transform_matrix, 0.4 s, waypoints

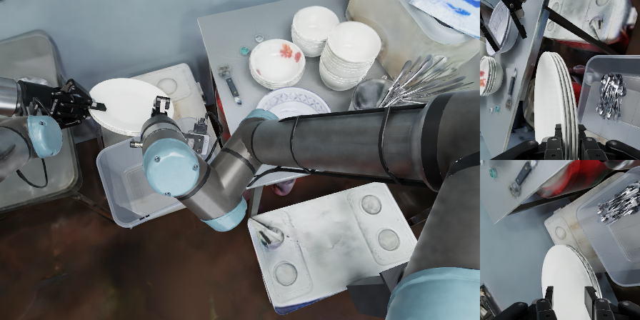R 551 62 141, 72 9 -68, -64 44 -62, 40. L 650 193 104, 5 -70 -71, -24 68 -69, 18. Camera 148 -4 756, 37 -13 -92, -32 -95 0
right matrix: -0.245 -0.644 0.724 0.551 -0.893 0.442 0.091 0.062 -0.378 -0.624 -0.683 0.141; gripper: 0.040
left matrix: -0.969 -0.240 0.054 0.650 -0.208 0.681 -0.702 0.193 0.132 -0.692 -0.710 0.104; gripper: 0.018

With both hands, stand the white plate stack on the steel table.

right matrix: -0.584 -0.737 0.340 0.573 -0.742 0.655 0.145 -0.068 -0.330 -0.168 -0.929 0.158
left matrix: -0.969 -0.240 0.054 0.649 -0.208 0.681 -0.702 0.193 0.132 -0.692 -0.710 0.104; gripper: 0.000
